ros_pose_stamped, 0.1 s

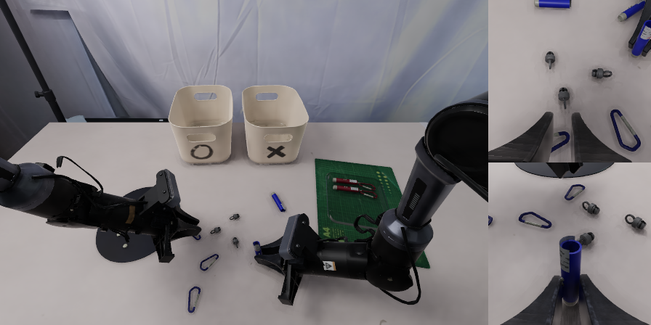R 220 -40 24, 30 81 -50, 94 -35 -1, 12. L 271 109 50, 24 -71 -66, -94 -33 2, 14. Camera -9 1 493, 74 -1 -68, -1 -100 0
right_pose: {position: {x: 0.2199, y: -0.0399, z: 0.0237}, orientation: {x: -0.715, y: -0.491, z: -0.408, w: 0.287}}
right_gripper: {position: 0.0122}
left_pose: {position: {x: 0.2712, y: 0.1090, z: 0.0504}, orientation: {x: 0.746, y: -0.524, z: 0.330, w: 0.244}}
left_gripper: {position: 0.0141}

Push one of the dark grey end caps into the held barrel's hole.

right_pose: {position: {x: 0.2189, y: -0.0407, z: 0.0217}, orientation: {x: -0.719, y: -0.491, z: -0.400, w: 0.284}}
right_gripper: {position: 0.0000}
left_pose: {position: {x: 0.2740, y: 0.1083, z: 0.0435}, orientation: {x: 0.739, y: -0.531, z: 0.334, w: 0.246}}
left_gripper: {position: 0.0134}
